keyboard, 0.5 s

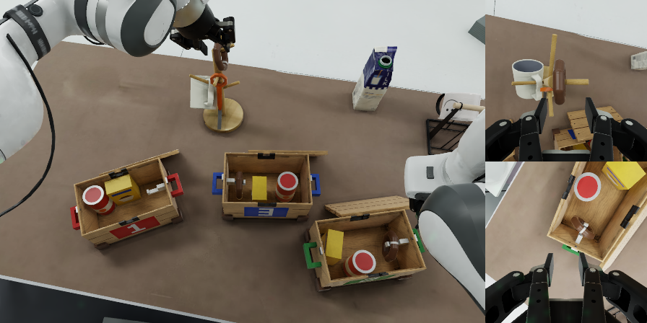R 351 633 170, 12 99 -12, -51 16 84, 34. L -64 563 574, 26 91 31, 96 -25 -9, 51. Camera 880, -1 89 45, 100 1 0

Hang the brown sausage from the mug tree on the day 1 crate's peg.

L> x1
